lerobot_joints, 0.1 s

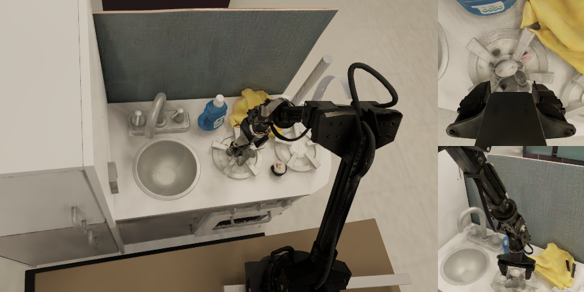R joints 3 36 25 3 29 -23, 309 15 63, 1 0 -100, 42 -91 1, 56. Camera -6 249 765, 40 -21 -89, -6 -98 21
{"j1.pos": 2.7, "j2.pos": 35.6, "j3.pos": 24.8, "j4.pos": 2.7, "j5.pos": 29.0, "j6.pos": -23.5, "grip.pos": 100}

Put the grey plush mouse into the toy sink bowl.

{"j1.pos": 1.6, "j2.pos": 39.3, "j3.pos": 24.4, "j4.pos": 2.6, "j5.pos": 26.7, "j6.pos": -23.4, "grip.pos": 100}
